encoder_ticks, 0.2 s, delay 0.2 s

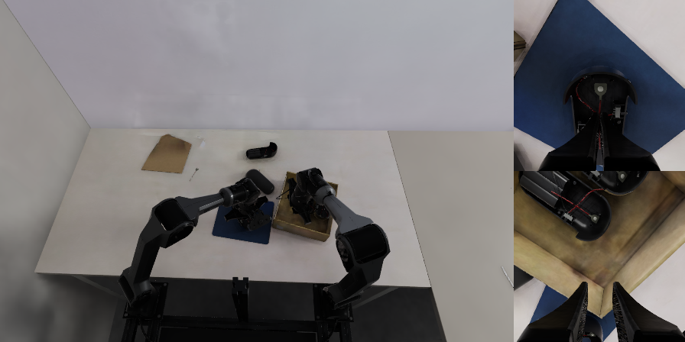R joints 20 94 -62 2 59 90, 286 -183 119, 8 5 -100, -94 -32 -9, 23. L joints -49 120 -89 5 62 97, 280 -9 50, 4 4 -100, -51 86 1, 1. Camera -166 -36 1053, 54 -1 -84, 2 -100 2
2278,3117,1340,2069,2718,3075,23,1486,3416,1038,2100,2757,3153,1

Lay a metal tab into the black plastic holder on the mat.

2278,3117,1340,2069,2718,3075,24,1487,3426,1044,2101,2746,3159,0
